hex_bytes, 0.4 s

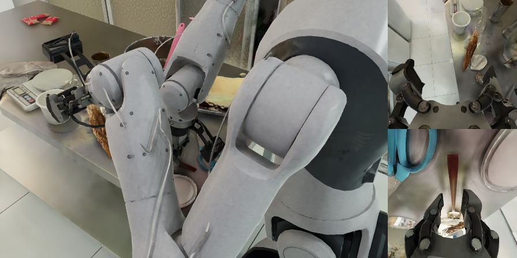R -52 662 655, -12 99 7, -51 0 -86, 36. L -255 430 611, -60 56 57, 69 0 73, 121. Camera 677, 0 65 76, 100 0 0

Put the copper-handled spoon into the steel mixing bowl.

7F5803815800800800B29800800800800800800000
